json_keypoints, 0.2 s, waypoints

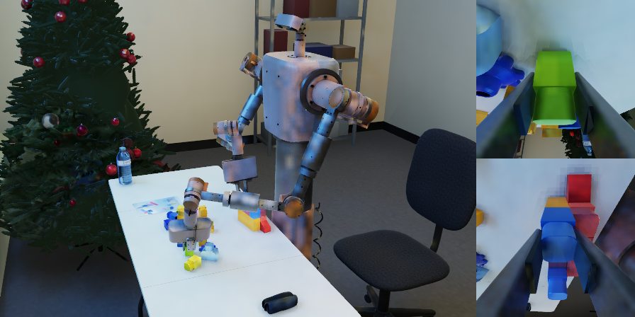R 213 -36 110, -3 22 -98, -99 -17 -1, 25. L 494 151 35, -8 -52 -85, 99 -16 0, 30. Camera 863 1675 945, -32 -88 -34, -94 35 0
{"right": {"points": [217.0, -62.6, 227.4, 235.4, -32.6, 110.5, 191.2, -40.0, 110.2]}, "left": {"points": [504.2, 214.4, 136.3, 518.8, 147.4, 34.7, 469.4, 155.3, 34.7]}}

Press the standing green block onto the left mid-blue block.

{"right": {"points": [217.0, -62.6, 227.4, 230.1, -33.5, 110.5, 196.5, -39.1, 110.3]}, "left": {"points": [504.1, 214.6, 136.1, 512.0, 148.8, 34.4, 476.2, 154.5, 34.4]}}
